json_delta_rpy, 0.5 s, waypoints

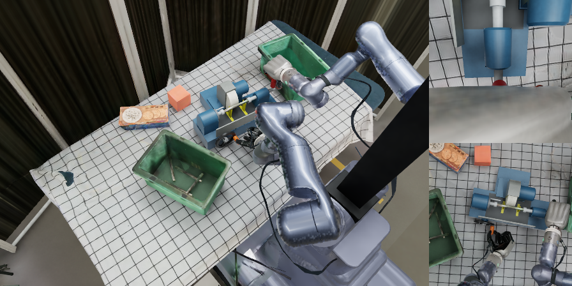R 484 -237 158, 8 -1 -100, 98 -18 8, 36, tips -13 92 121, -28 122 144, -27 72 89, -41 85 76, -54 84 63. L 417 6 53, 75 52 -41, 6 -67 -74, 18, tips 0 100 109, 18 120 135, 22 85 85, 38 88 75, 62 88 84. Camera -26 490 1081, 41 -34 -85, -63 -77 0

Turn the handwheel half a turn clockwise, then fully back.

{"right": {"position": {"x": 0.0, "y": 0.2, "z": -0.1}, "rotation": {"roll": 0.0, "pitch": -0.1, "yaw": -0.1}, "grip": 0.43, "thumb": {"thumb_x": 0.1, "thumb_y": 0.4, "thumb_z": -0.5}, "index": {"index_x": 0.0, "index_y": -0.6, "index_z": -0.2}}, "left": {"rotation": {"roll": -0.1, "pitch": 0.1, "yaw": 0.1}, "grip": 0.00, "thumb": {"thumb_x": 0.0, "thumb_y": -0.1, "thumb_z": 0.2}, "index": {"index_x": 0.0, "index_y": 0.1, "index_z": 0.0}, "middle": {"middle_x": 0.0, "middle_y": 0.0, "middle_z": -0.1}, "little": {"little_x": 0.0, "little_y": 0.0, "little_z": 0.1}}}
